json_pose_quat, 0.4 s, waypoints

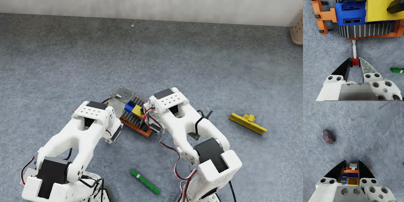R 166 -26 23, -1 -1 -100, -87 49 0, 15. L 140 81 20, -2 0 -100, -49 -87 1, 11. Camera -2 0 553, 41 -1 -91, 3 -100 3
{"right": {"position": [0.166, -0.026, 0.023], "rotation": [0.006, 0.506, -0.862, 0.001], "gripper": 0.015}, "left": {"position": [0.140, 0.081, 0.020], "rotation": [0.003, 0.968, -0.251, -0.007], "gripper": 0.011}}

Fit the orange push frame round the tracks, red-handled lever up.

{"right": {"rotation": [0.010, 0.504, -0.864, 0.000], "gripper": 0.000}, "left": {"position": [0.150, 0.075, 0.020], "rotation": [0.003, 0.968, -0.252, -0.007], "gripper": 0.000}}
